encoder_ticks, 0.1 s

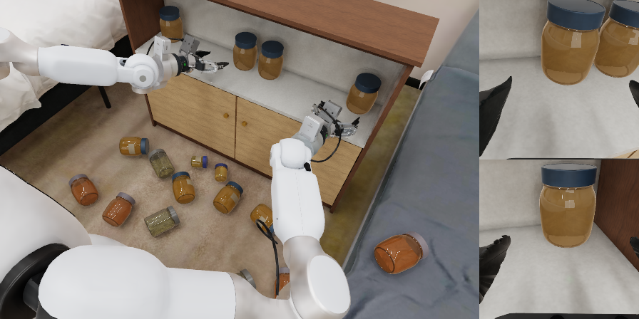R joints -9 43 -34 80 70 2 40, 787 -345 502, 97 -19 -14, -19 -98 0, 99. L joints -20 -51 70 -81 -98 -5 -23, 786 106 508, 91 -31 -28, -29 -95 13, 99. Camera 6 -415 1171, 53 29 -80, 51 -86 3
1944,2542,1656,2954,2850,2075,2503,99,1818,1470,2850,1125,928,1989,1788,99

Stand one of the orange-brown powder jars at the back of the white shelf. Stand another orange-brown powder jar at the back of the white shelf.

1897,2500,1680,3051,2845,2066,2550,101,1834,1533,2827,1031,882,1959,1765,101
